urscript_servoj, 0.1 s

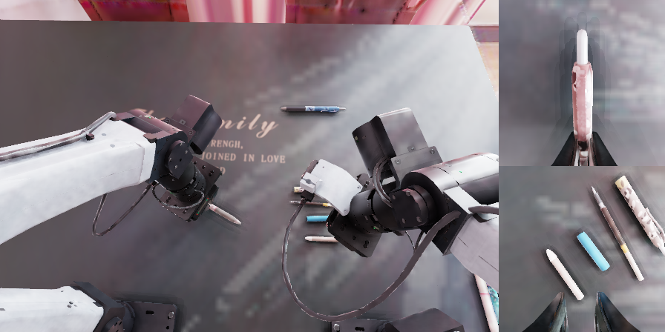R joints 20 66 42 -55 -11 -39, 182 -132 83, 11 24 -96, 86 -51 -3, 21. L joints -26 90 47 -45 7 -88, 218 104 24, -1 -13 -99, 88 -47 5, 9. Camera 59 -11 557, 41 6 -91, 7 -100 -3
servoj([0.3449, 1.1453, 0.7256, -0.9595, -0.1914, -0.6734]) # right
rq_move(200) # right
servoj([-0.4455, 1.5739, 0.8254, -0.7808, 0.1218, -1.5274]) # left
rq_move(232) # left

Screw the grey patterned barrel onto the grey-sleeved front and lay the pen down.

servoj([0.4091, 1.2066, 0.7602, -1.0135, -0.1004, -0.8630]) # right
rq_move(198) # right
servoj([-0.4254, 1.5841, 0.8152, -0.8065, -0.0008, -1.5428]) # left
rq_move(255) # left
